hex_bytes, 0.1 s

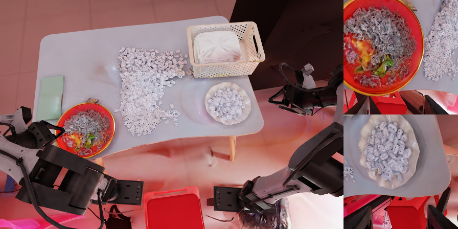R 357 647 316, -48 83 28, 84 53 -15, 53. L -356 640 198, 28 84 47, 75 -49 44, 52. Camera 816, 0 92 39, 100 -1 0

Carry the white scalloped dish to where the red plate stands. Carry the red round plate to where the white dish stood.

81184E84E86F7E18377AB7E37628057CD80577C7A2
